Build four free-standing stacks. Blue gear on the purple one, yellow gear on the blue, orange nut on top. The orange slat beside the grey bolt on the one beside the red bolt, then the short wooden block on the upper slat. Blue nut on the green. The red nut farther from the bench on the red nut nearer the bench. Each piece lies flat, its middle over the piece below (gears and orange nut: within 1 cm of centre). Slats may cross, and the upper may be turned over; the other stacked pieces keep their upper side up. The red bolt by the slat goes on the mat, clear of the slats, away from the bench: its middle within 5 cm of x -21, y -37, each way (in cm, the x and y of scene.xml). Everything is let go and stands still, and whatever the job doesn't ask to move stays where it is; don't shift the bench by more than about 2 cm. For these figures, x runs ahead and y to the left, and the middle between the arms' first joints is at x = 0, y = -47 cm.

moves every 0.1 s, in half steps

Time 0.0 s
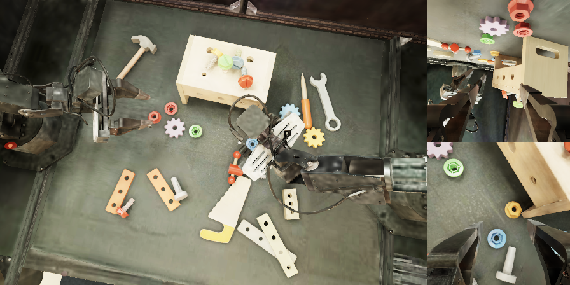C578 R519655289464577552566481573055 L462645298590542509484512598055

R523488493496498501500 L511490476488502504500
R545476488490498503500 L519480451477506507500
R577464475484496502500 L520492414461508526500
R601468468478494501500 L516510395453508541500
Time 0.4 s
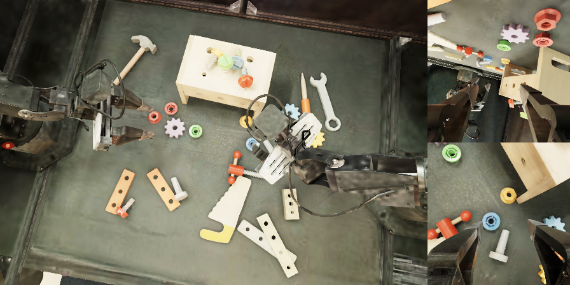C578 R529652286463581546563485576055 L464646288585553500484526595055

R614472462476492499500 L500518383451506551500
R618476459473492498500 L490514384455502553500
R577486473482496499500 L491504424475498538500
R575490471483498496500 L480504426486496542500
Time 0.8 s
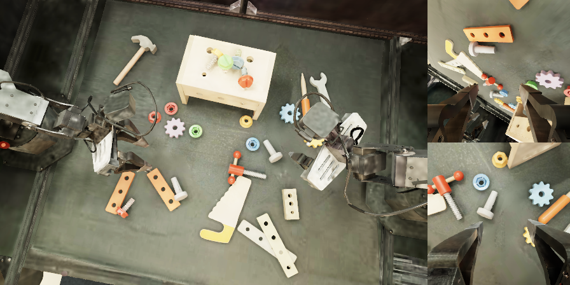C578 R546647280462586534560495580055 L461649271566573482472546584055

R590488465481494493500 L466508416487492552500
R584486468481494495500 L449510412492482560500
R569490476483496496500 L438512418498474561500
R538504485489498493500 L432508433512466555500
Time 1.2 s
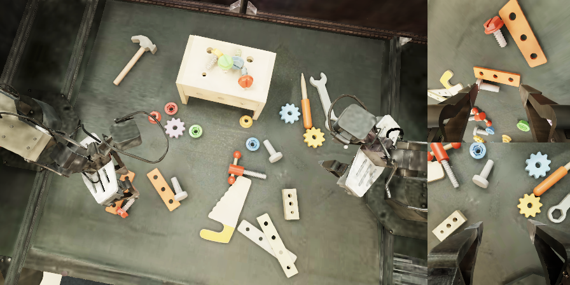C578 R559645275463590524556501583055 L451653256536592485443535575055

R517512492495498493500 L432504445523460547500
R503512495497498494500 L434496461531456534500
R500508498 L438490472538454523500
R500508498 L456504486532466514500
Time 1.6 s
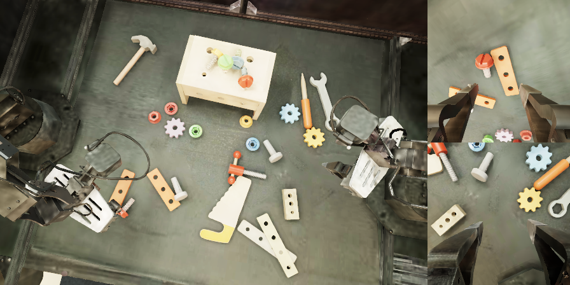C578 R561645274464591522556502583055 L439655249515598509419507558055

R500506500 L471520498523480507500
R498506500 L489516506512492502500
R500506500 L497506508506498501500
R498504500 L501498508
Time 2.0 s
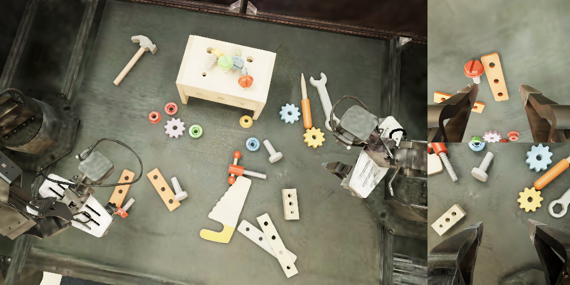C578 R561645274464591522556502583055 L436658249512598517415501553055

R498506500 L501496508
R498506500 L499496506
R498504500 L501496506
R498506500 L501496506
R498504500 L501496506
R498504500 L501496506
R498504500 L501496506
R498504500 L501496506
R498504500 L501496508
R498504500 L501496506
L501496506
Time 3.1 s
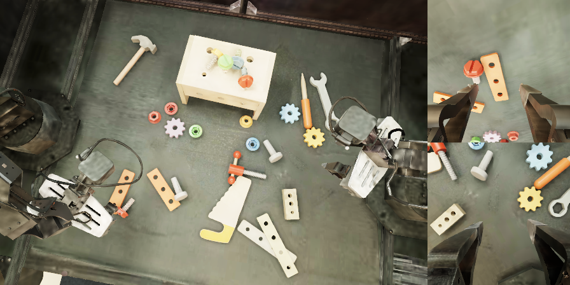C578 R561646274465591522556501583055 L436658249511598517415501553055

L501496506
L501496508
L501496506
L501496506
L501496506
L501496506
L499496506
L523498489500504498500
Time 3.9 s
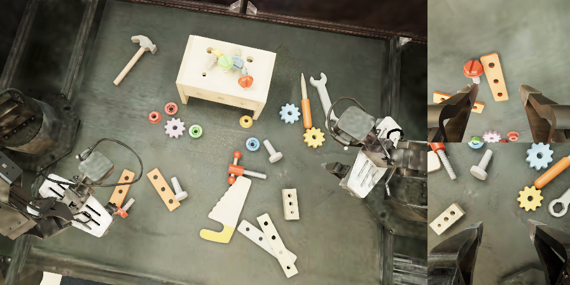C578 R561646274466591522556501583055 L436659248511598517415500553055

L546500471499510496500
L561508461499512494500
L561518463499514496500
L538534483500510498500
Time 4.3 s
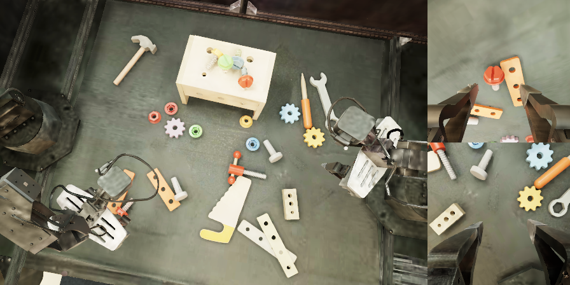C578 R561646274466591522556501583055 L444663243513598516420501559055

L516546502502504500500
L505538507
L501528510
L503512506
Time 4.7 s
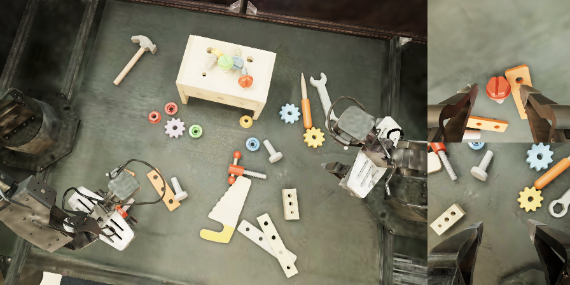C578 R561646274466591522556501583055 L445670242513598516421500561055

L503500504
L503496506
L501494504
L503494506502500500460
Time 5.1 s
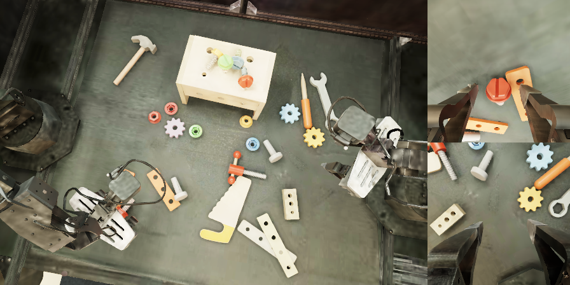C578 R561646274466591522556501583055 L445670242513598516420500561048

L501494504502500500460
L503492504500500498460
L503492504500500498471
L505492503500500498471
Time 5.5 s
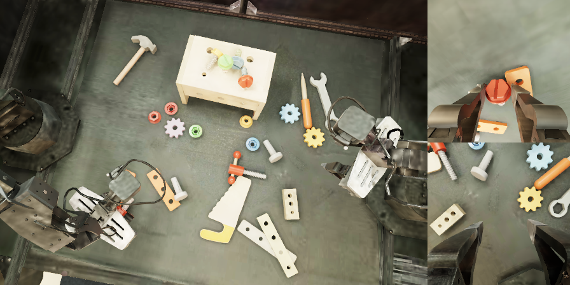C578 R561646274466591522556501583055 L444670242513598517420500561031

L504492501500500498471
L512458496497500496490
L518422487493500493490
L548414467493500493490
L570428454497498494490
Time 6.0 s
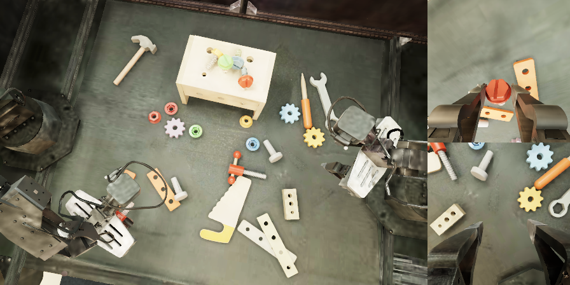C578 R561646274466591522556501583055 L448662239515598515421503561031

L593454441
L604476433497498496490
L607490430495500495490
L606498433495500495490
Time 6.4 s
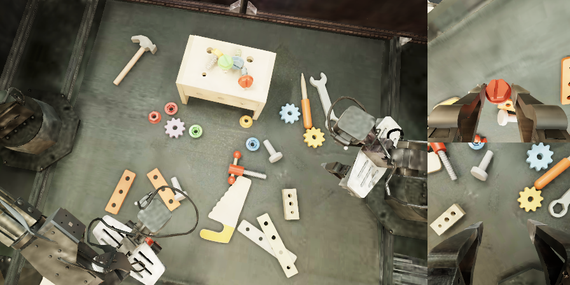C578 R561646274466591522556501583055 L465661227515598514421504561031

L565520461
L529538490500498498490
L510522501
L504500501
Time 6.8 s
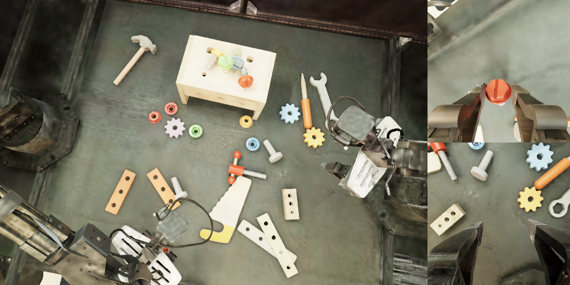C578 R561646274466591522556501583055 L469668223515598514421503561031

L505488503
L505486503
L505484503
L505484503
L505484503
L505484503
L505484503
L505486503
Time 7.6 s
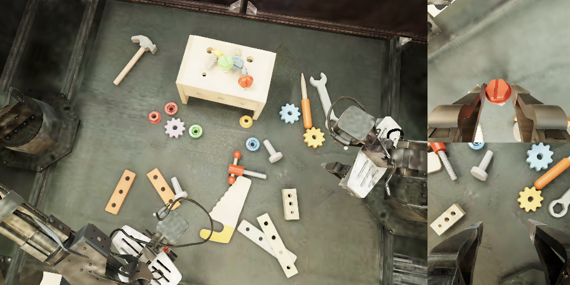C578 R561646274466591522556501583055 L470668223515598515421503561031

L504486501
L504488501
L504486499
L504486499
L504488501
L504486499
L504486499
L504488499
L504486499
L505492503500500500490
L507500509
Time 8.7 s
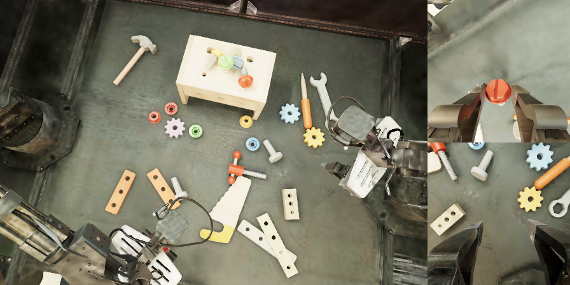C578 R561646274466591522556501583055 L470667224515598515420503560031

L505506507502498502490
L503510508
L503512506
L501514504
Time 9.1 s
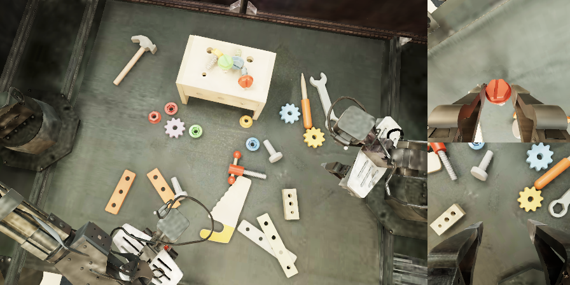C578 R561646274466591522556501583055 L470667224515598515420503560031

L501510504
L500502502
L502502500500500500519
L502504500500500502519
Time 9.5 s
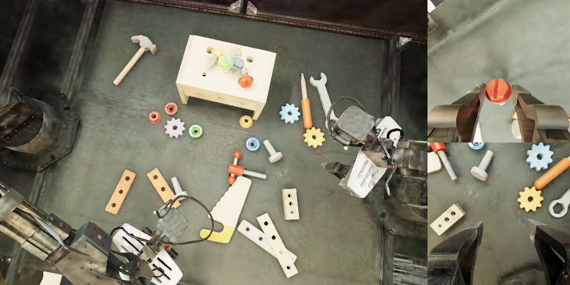C578 R561646274466591522556501583055 L470667224515598516420502560039

L502504500500500500515
L502504500
L502504500
L502504500
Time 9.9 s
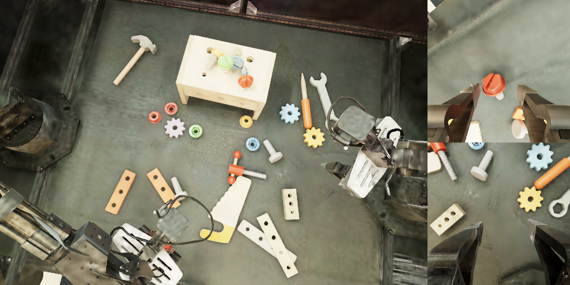C578 R561646274466591522556501583055 L470667224515598516420503560048

L502504500
L502504500
L502504500
L502504500
L502504500
L508460497498504498500
L515416494495506495500
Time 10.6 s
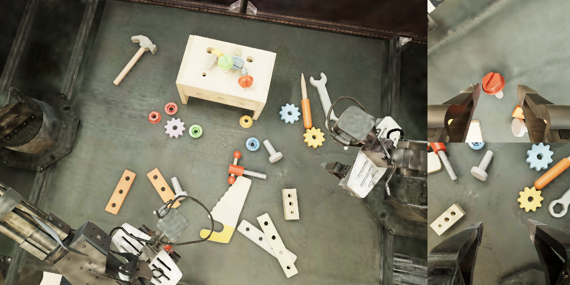C578 R561646274466591522556501583055 L470665224515598515421502561048

L503420520497532494500
L485450549501558496500
L477482564503572495500
L477494566503574495500
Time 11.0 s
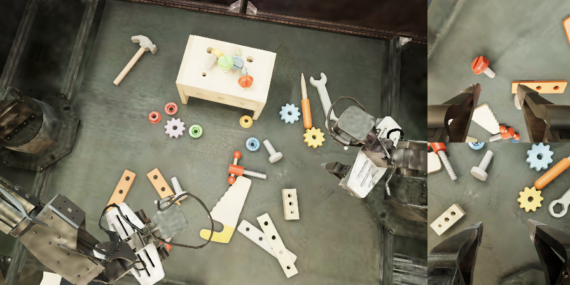C578 R561646274466591522556501583055 L467656232522597509448504585048

L479500564503576495500
L476502562503576495500
L476502562501576496500
L476502560499576494500
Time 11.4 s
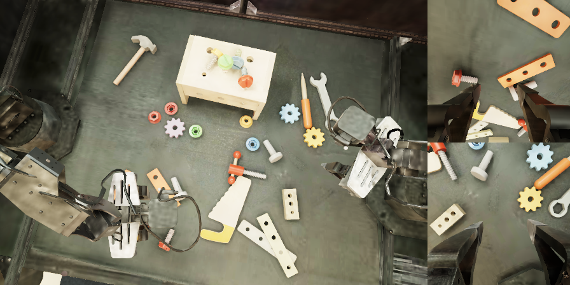C578 R561646274466591522556501583055 L462655244527596499497502600048

L476504560499574494500
L476504560499574496500
L476506558499572496500
L474506558498572498500
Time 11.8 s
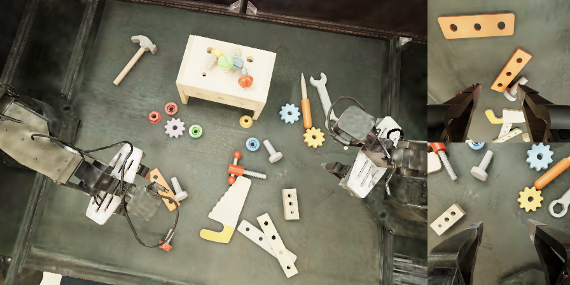C578 R561646274466591522556501583055 L457655255527595486547499588048

L475506556498572498500
L475506556496568499500
L479528539496546503500
L483548525497526506500
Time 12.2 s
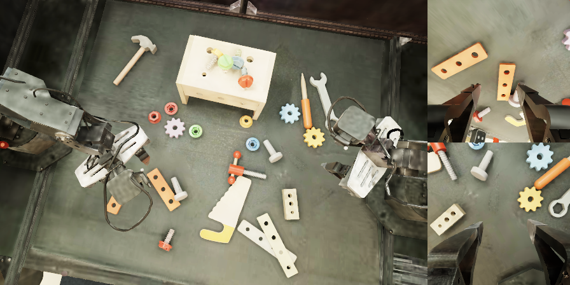C578 R561646274466591522556501583055 L453657266522595477577497563048

L489542506497512508500
L494528499499504506500
L497516496
L497514496
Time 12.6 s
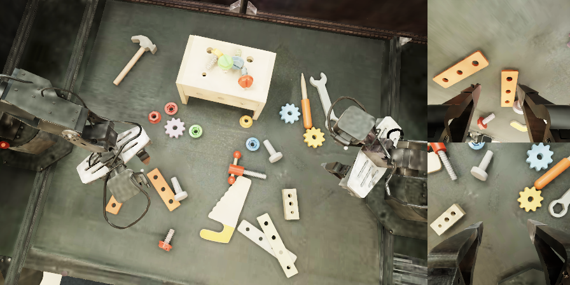C578 R561646274466591522556501583055 L453659266520595476580498560048

L498514498
L498514498
L498514498
L497512496
L497512496
L498512498
L498512498
L498512498
L497512496
L497512496
L499510496
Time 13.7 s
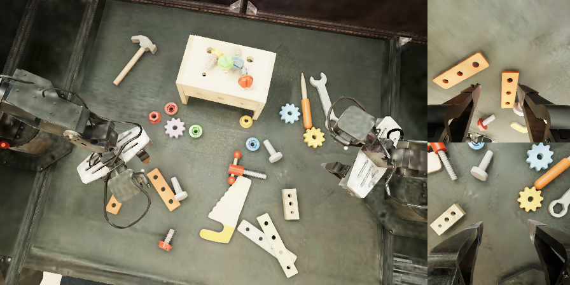C578 R561646274466591522556501583055 L452660266520595476580499560048

L500508498
L500508498
L500508498
L500508498
L500508498
L499508496
L500506498
hold
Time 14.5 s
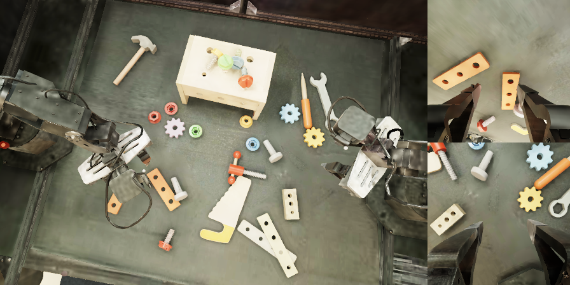C578 R561646274466591522556501583055 L452661266519595476580500561048

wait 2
L526504486
L553506474498502498500
L568512468
L566524469
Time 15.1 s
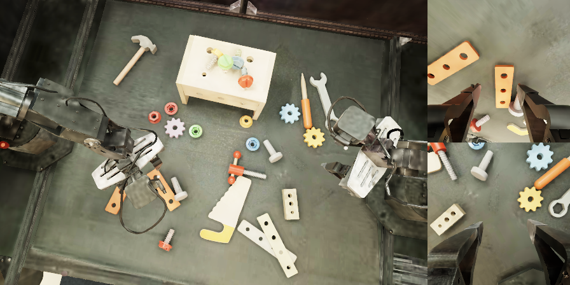C578 R561646274466591522556501583055 L460664263518595475580501560048

L538540481500502500500
L511552490
L499542496
L497532496
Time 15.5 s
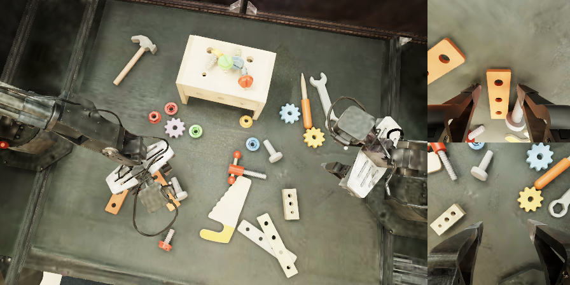C578 R561646274466591522556501583055 L462672261518595475580501560048

L498516498
L498508500500500502500
L496508503
L496508503
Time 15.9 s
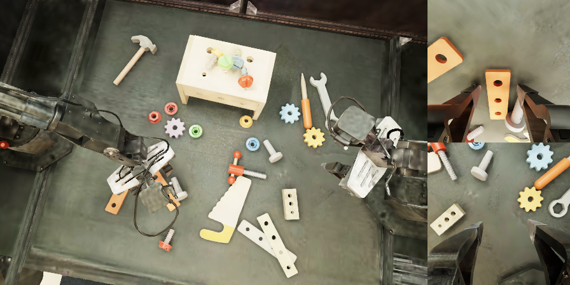C578 R561646274466591522556501583055 L463672261519595475580500560048

L494508503503500504460
L494508501502500502460
L499508504502500502466
L501508506502500502472
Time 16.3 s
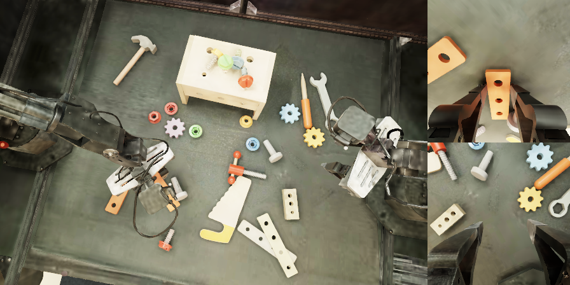C578 R561646274466591522556501583055 L462672261518595474580501560030

L501506504502500500472
L499508504502500502472
L510472503501500496490
L520440501499500492490
L527428502498508488490
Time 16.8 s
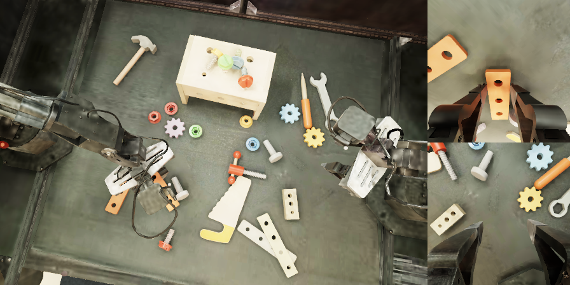C578 R561646274466591522556501583055 L463668261518595475581500559030

L533428504498516484490
L513484506499512492490
L495534509500504502490
L492536503
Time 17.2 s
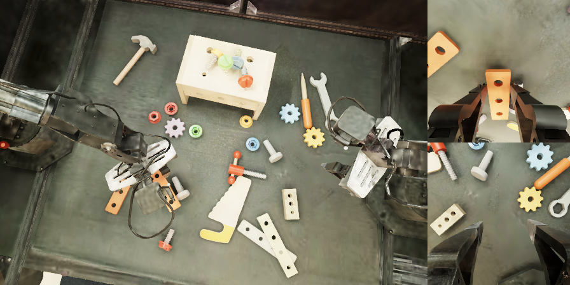C578 R561646274466591522556501583055 L464667261519594473585498553030

L494518501
L498504498
hold
hold
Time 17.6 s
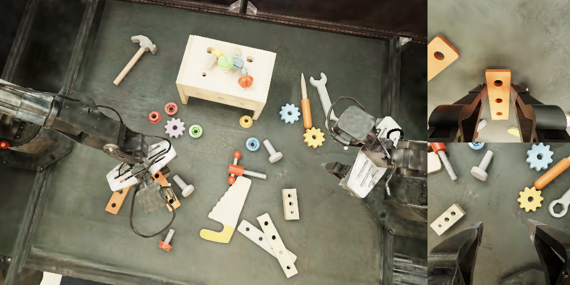C578 R561646274466591522556501583055 L464669262519595474584498554030

hold
L492470497499502496490
L483442494499502494490
L440446492497502494490
L400468490
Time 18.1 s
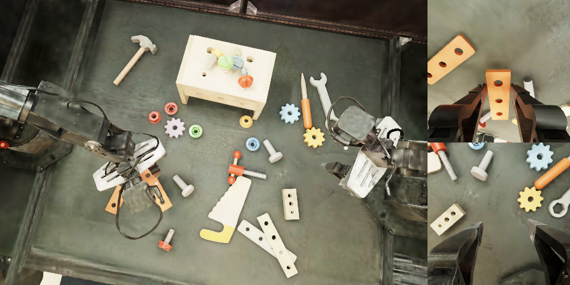C578 R561646274466591522556501583055 L457662261520594473584498554030

L379490489497502496490
L377500489
L416528494
L453552498502502502490
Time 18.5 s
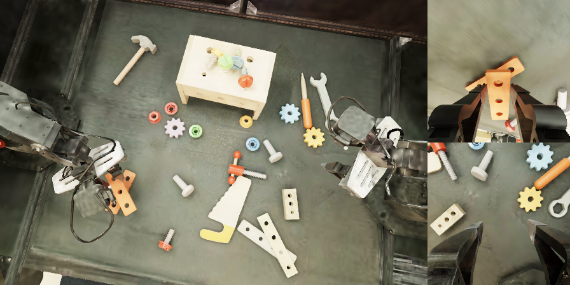C578 R561646274466591522556501583055 L439664259521593472585497553030

L484542502
L494522503
L498508500
L498504502
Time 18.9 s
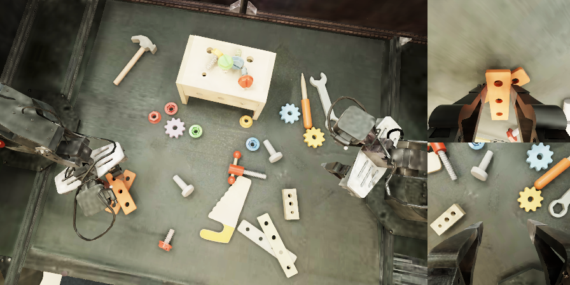C578 R561646274466591522556501583055 L438668260521594472584497554030

hold
hold
L494510501501500504490
L490518503503500508490
L489522506503500510490
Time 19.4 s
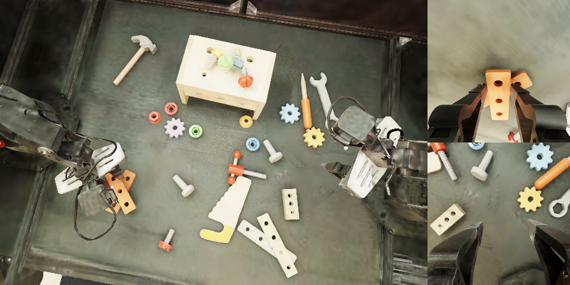C578 R561646274466591522556501583055 L437670260518595473585499553030

L491520505503500510490
L492516503503500508490
L493514505503500508490
L494510503503500504490
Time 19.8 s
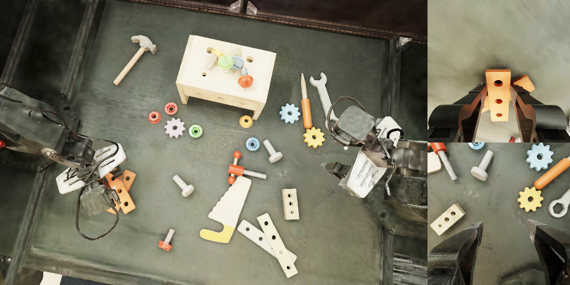C578 R561646274466591522556501583055 L437671260516595473585500553030

L494506503
L496506503502500502514
L496508503502500502514
L497508505502500502512
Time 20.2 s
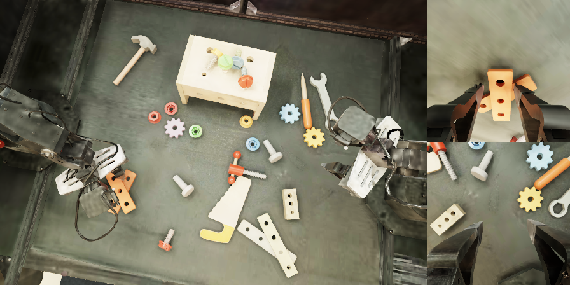C578 R561646274466591522556501583055 L436671259516595473585500553040

L497508506
L497506506
L497506506
L497506506
L497506506
L497506506
L497508506
L497506506
L509468507500496498500
L521428507497492494500
